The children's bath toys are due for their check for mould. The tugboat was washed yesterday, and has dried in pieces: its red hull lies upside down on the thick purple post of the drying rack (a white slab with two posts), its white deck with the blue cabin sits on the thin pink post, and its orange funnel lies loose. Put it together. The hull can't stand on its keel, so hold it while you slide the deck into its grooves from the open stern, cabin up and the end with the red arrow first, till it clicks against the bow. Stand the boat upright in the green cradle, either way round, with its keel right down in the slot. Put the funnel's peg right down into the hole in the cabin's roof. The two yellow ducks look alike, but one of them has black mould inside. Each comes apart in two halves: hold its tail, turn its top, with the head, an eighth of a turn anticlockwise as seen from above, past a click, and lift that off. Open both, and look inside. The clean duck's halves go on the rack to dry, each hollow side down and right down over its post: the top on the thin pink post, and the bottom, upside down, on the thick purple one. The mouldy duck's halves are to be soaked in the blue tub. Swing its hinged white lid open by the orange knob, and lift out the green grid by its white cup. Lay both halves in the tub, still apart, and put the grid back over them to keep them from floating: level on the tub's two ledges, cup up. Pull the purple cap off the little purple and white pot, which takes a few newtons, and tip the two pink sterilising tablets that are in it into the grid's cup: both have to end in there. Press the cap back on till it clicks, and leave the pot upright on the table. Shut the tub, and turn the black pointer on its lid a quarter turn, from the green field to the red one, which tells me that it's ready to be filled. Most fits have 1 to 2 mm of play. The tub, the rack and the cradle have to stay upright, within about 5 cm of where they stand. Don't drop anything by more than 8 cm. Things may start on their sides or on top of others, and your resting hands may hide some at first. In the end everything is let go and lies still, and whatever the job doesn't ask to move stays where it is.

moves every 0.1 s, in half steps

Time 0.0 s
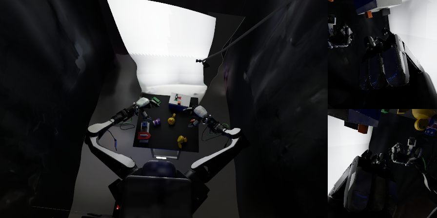C560 R545790402406529483527535410094 L482783410586533461547478585094

R475496489498504496500 L476496501500494504500
R451492480494508492500 L450494502498488510500
R414484460487510489492 L416488506499480514500
R396480451487514487492 L392482509499472518500
R387478443483514489491 L374478510499468522500
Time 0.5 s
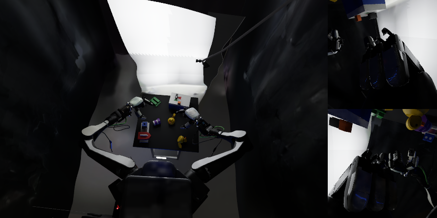C560 R529789397409540490522528407089 L468780412588539473536482592094

R383480439482512491493 L366476508499468522500
R383488437482512491493 L366472510499468522500
R379492438480512493500 L366470510501466522500
R367502432478510495500 L382474510501470520500
R354508427478510495500 L398478505499474516500
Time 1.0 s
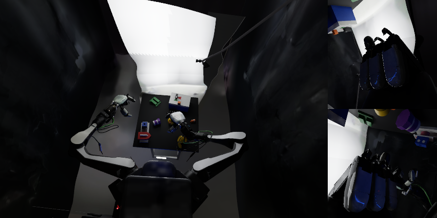C560 R506789388416554500510516402082 L439773414585553495514487598094

R348518427480512493500 L424484504499482514500
R344526425480512491500 L446490503500488510500
R352528427482508491500 L472496503500494506500
R360526429484504493500 L488502501
R393518443488502495500 L494504500
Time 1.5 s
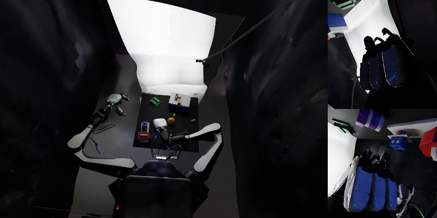C560 R479794376422562504498503400082 L431771414583556501508488599094

R420514456492500496500 L496504500
R455508472 L496504502
R481504485 L496504502
R496502492
R500502496
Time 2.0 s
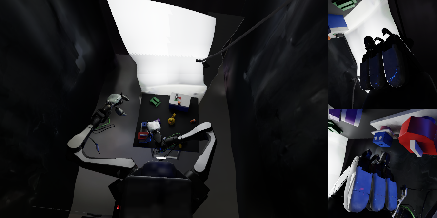C560 R471795372422563502498501400082 L431772414582557500508488599094

R502502498
R502504498
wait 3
R498522498498498498500
R496544496496498496500
R492550496
R486542495
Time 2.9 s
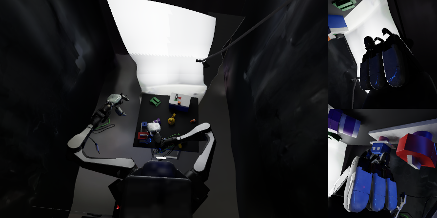C560 R471802372424565501497499400082 L431772414582557501508488599094

R484532495
R486530495
R492518494500500500460
R496508496500500500460
R496502496500498502460
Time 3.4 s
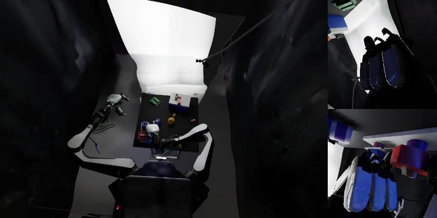C560 R469807372424565501498499400055 L431772414582557501508488599094

R498502498500500502460
R500502500500500500460
R500500500500500500460
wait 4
R500468500 L510508494506508508500
R500436502 L519516485515518517500
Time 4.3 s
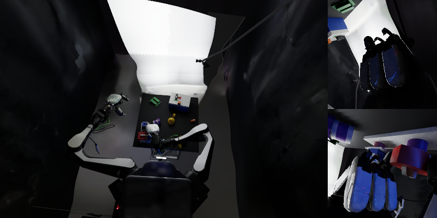C560 R469805372425566501497498400055 L430772414579562501511484598094

R517424517505504514490 L537524476521532523493
R538428534511508527490 L553528469527540527493
R585440560516518537490 L556530465531544531491
R616444581518526543490 L560532461532546533493
R639448594518530545490 L558534461532548535491
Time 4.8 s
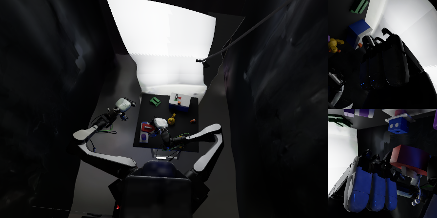C560 R479788381407535514487503401055 L440779408555583498551469580085

R645448597520530545490 L558534461532548535493
R649456601524532545490 L558534461532548535491
R647466601524532547490 L558532461532548533493
R645482599522534547490 L558532461532546533490
R637490594522532549490 L556534461532546535493
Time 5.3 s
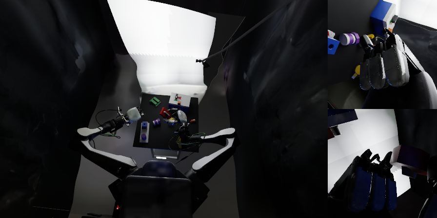C560 R509777403410482539460504409055 L451787401524596511587473542073

R622496582522530547490 L558534461530546535491
R606498575520526541490 L556534461530546535493
R571502553514518531490 L551528468527540531492
R544502536509512522490 L547524472525534527495
R519500517505506512490 L535518480519524519495
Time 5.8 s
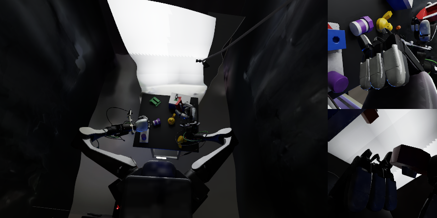C560 R530776417428452550444499417055 L462794394502595532600496505062

R502500506 L525514483511518514500
L514506489504510506500
L508500496
L504498498
hold
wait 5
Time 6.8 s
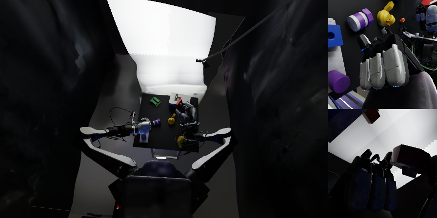C560 R530777417428451550443499418055 L464795392500594535600500499061

hold
L496518506
L492538510
L494546510
L496542510
L502534510
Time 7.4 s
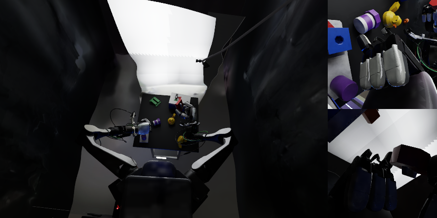C560 R530776417428451550443499418055 L464802394501594535600500498060

L500532510
L500520506498498500460
L500510502498498500460
L500504502500500500460
L500502502500500500469
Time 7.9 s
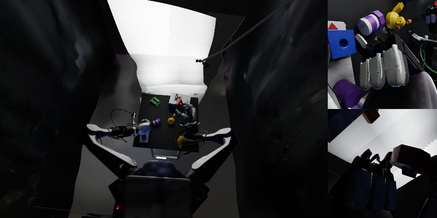C560 R530776417428451550443499418055 L464805395501594535600499499036

L500502502500500502469
L498502500500500502469
hold
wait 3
R502504500502500498490 L500470500
R502508500504500496490 L502438502
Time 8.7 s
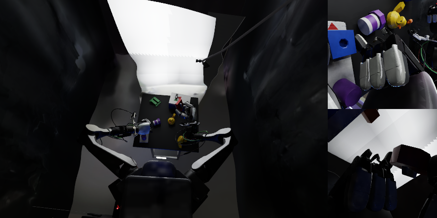C560 R530776418428451549443501418055 L464803395499594533600501499036

R502508500 L509428512494494492490
R502508498 L517432521485490485490
R500504498 L536442536469482475490
R500504498 L552444548458478468490
L561440559454474466490
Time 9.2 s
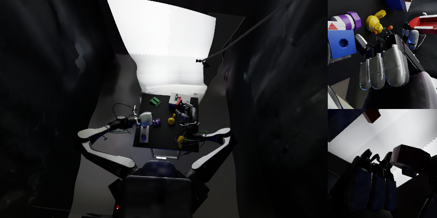C560 R530777418428451548443502418055 L472791399515599502597485517036

R502504498 L563442559452474464490
L567442559454476464490
L565446555450476464490
L565448555450476464490
L567450555450476466490
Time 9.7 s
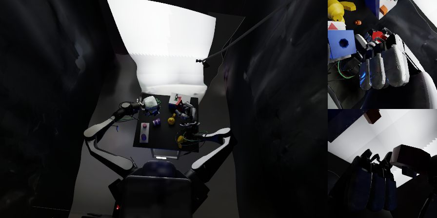C560 R530777417428451549443502418055 L486778410548580463582474551036

L565454553448474466490
L566454551448474466490
L566456549448476466490
L566456549448476466490
L564456547446476467490
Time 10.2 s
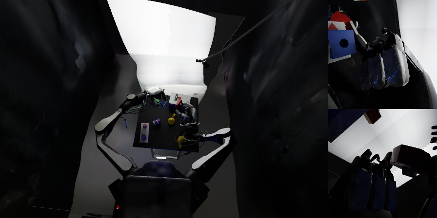C560 R530777417428451549443502418055 L501767422578536448559486579036

L564458545446476467490
L564462537453478472490
L563468527459480476490
L558480501477492485490
L553492479492500494490
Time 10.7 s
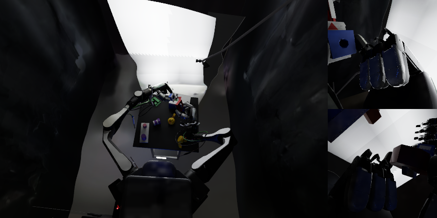C560 R530777417428451549443502418055 L514760428590501457543505590036

L531496479
L515496485
L504496494
L500496498
L500496498
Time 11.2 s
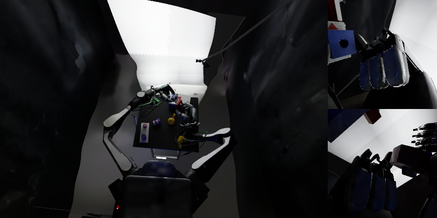C560 R530777417428451549443502418055 L517759426590501456544506590036

L500496496
hold
hold
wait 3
L496502502502502500490
L494502506
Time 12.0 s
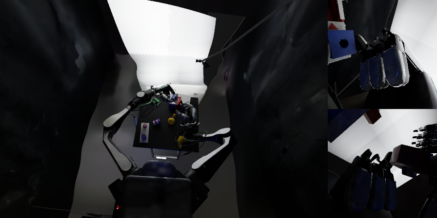C560 R530777417428451549443502418055 L517759425589500454546505589036

L504498498
L512498493
L506498490502502500490
L497498488
L504502496506518498490
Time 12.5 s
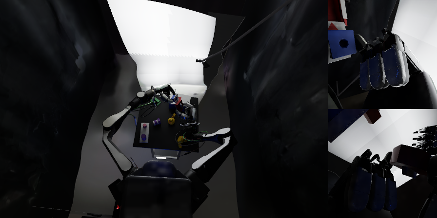C560 R530777417427451548444502417055 L517758424588501452548503588036

L508504504510532496490
L514510505506522496490
L516518501500508500490
L514522495
L510520496
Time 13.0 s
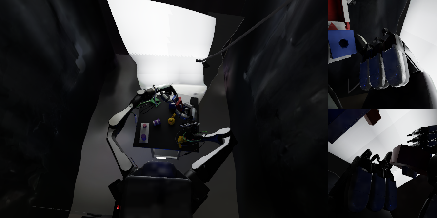C560 R530778417428451549444501417055 L519760424581501442558500581036

L512530495
L514542493
L512534493
L510530494
L510528496
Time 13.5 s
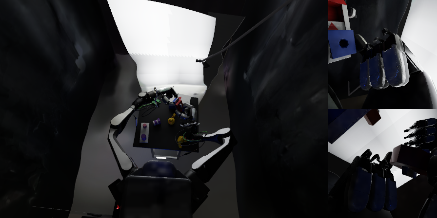C560 R530778417428451549444501417055 L521767423581501442558500581036

L510528496
L508526496
L508520498
L506518498
L504516498
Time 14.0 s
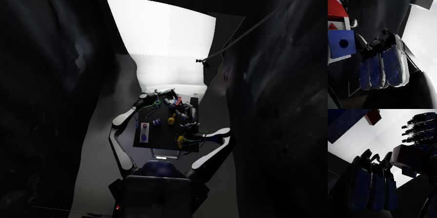C560 R530778417428451549443501418055 L522771422581501442558500581036

L506516498
L506520496
L506520496
L506518496
R498496500 L506516496
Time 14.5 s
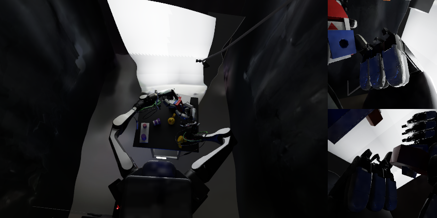C560 R531778417428452549443501418055 L523772423582499442558499582036

R498496500 L504514496
L504514496
L504514496
L504512498
L502508498
hold
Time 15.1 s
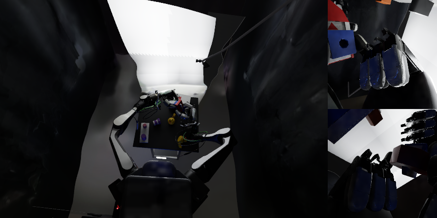C560 R531778417427452549443501418055 L523773422581500442558500581036

hold
R498498500500500502525
R498498500500500502525
R500498500500500500520
R504512502496502498511 L500488502498498494490
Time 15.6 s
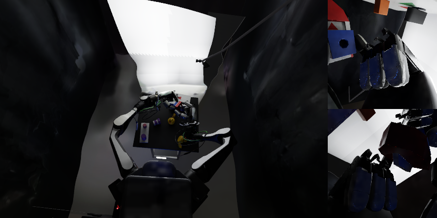C560 R529775417428449547444503417066 L523777422582504442558501582036

R506516502494502498508 L502480504500498492490
R504512500496500498506 L500486500
R502506500498500498505 L500494498
R502504500500500498505
L498498502
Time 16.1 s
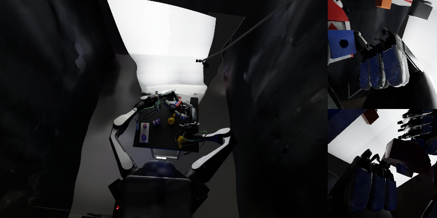C560 R530777417428450548444502417069 L524775422582502442558500582036

R518480489
R533458478
R551462478500496490500
R559476481499490478500
R570500491494480460500 L488496511514496507490
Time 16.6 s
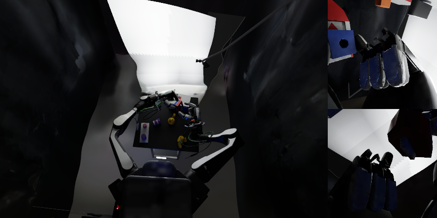C560 R537773412420458544450504413069 L523775422582504443557498582036

R578516496494474448500 L477492519529492515490
R590528498493468436500 L459486530543488524490
R598532497493466430500 L448484537552484532490
R600532499492464426500 L440484539554482537490
R598532499492464426500 L438484539552482544490
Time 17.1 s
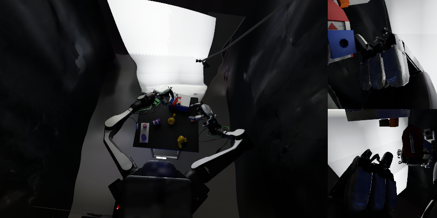C560 R554782409402509515486514402069 L513774431579550464552477582036

R596534499493464428500 L440488537548484550490
R594532500493464430500 L444488535543486554490
R586530502495468434500 L449492532537490560490
R576528502495472440500 L454496534537494564490
R554522503496478458500 L452508538531500569490
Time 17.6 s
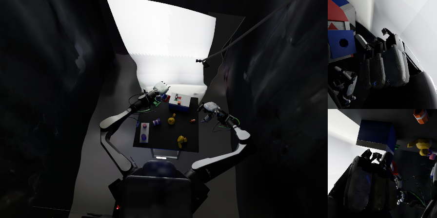C560 R572791407420558484521503402069 L497773442540592499559475576036

R536516506499484470500 L452518538523500569490
R518508505501492484500 L461546532521498565490
R504502504502496496500 L456568538527498571490
L456588534527500567490
L461596530523498559490
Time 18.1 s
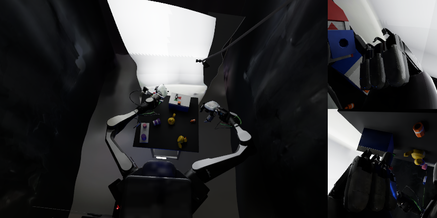C560 R576792408427566481527501404069 L485787450486597519566494575036

L479580517514500539490
L494562508507502520490
L502530504504502508490
L498508504504502506490
L498498504
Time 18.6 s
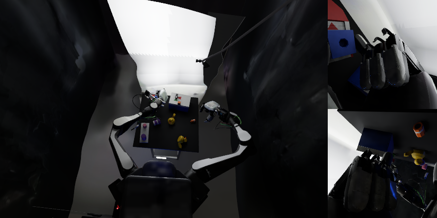C560 R576792408427565480527501404069 L485797451476594523567499574036

L496496504
L496498504
L494498504
L494498504
L496500502
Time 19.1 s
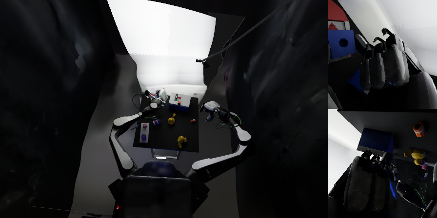C560 R576792408427565480527501404069 L484797452475594524567499574036

hold
hold
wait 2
L500500502
L500498504498498500490
L500508502
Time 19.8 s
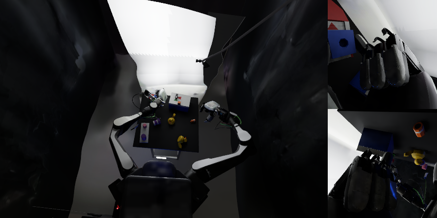C560 R576792408427565480527501404069 L483797453474594523566500575036

L504516500
L504514498
L508510504
L512510507
L514508505
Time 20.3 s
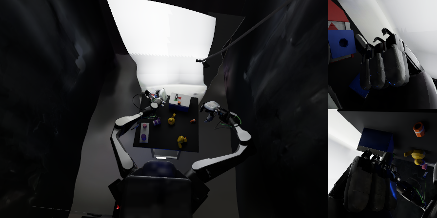C560 R576792408427565480527501404069 L483799454474594523566500575036

L510510500
L504512498
L502516496
L502512496
L502506498
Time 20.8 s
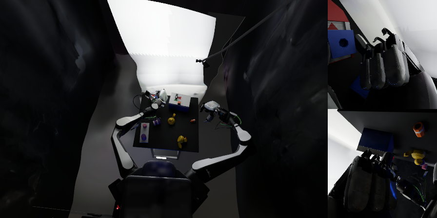C560 R576792408427565480527501404069 L484801454474593524566499575036

L502504498
L504504498
L504504496
L502504496
L502504498
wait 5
L502502498500500500521
L502502498500500500521
L502502500498500500516
L500500500500500500510
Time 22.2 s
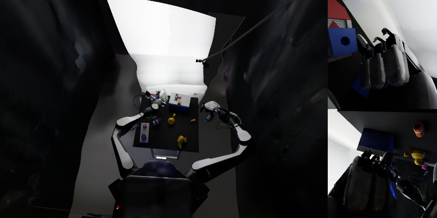C560 R576792408427565480527501404070 L484802453474594523566500575043

L500496502502500500507
L498496502502500502506
L496498502500500500505
L498498500500500500505
R482520501500500500492 L500468500500500500505
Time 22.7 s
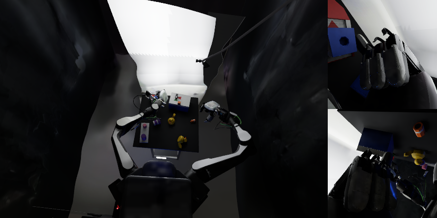C560 R576793408427566481527502404070 L484801453473593523567501575045

R464540500498500500492 L504438500500500498505
R444556499496500502480 L506436500500498494500
R432566499496500502482 L502452500
R442556499494500504481 L496480498
R454544496494500504489 L496494498
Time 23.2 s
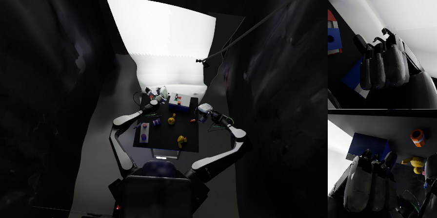C560 R566804409427565481526501403047 L485791453475594523566499575045

R476524499498498502495
R488510499
hold
hold
hold
R500516500500502498500
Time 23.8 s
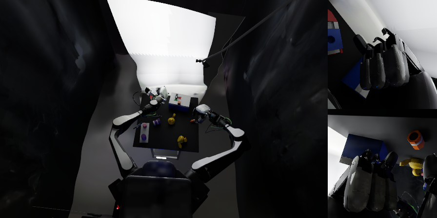C560 R563806409426565480527501404045 L485791453475594523566499575046

R498532500
R492536496498502500493
R484536493498500502493
R482528493498500502491
R484526493498500500494
